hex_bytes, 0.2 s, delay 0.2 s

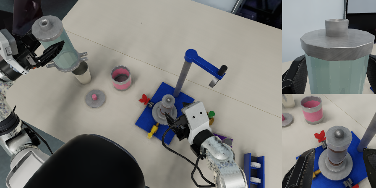R 98 549 191, -44 44 78, 88 1 48, 56. L -215 402 330, 73 -15 67, 67 -1 -74, 64. Camera 697, 0 92 40, 100 0 0

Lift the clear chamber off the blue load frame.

7FD7FF81580080080053980C7317B289180380B677
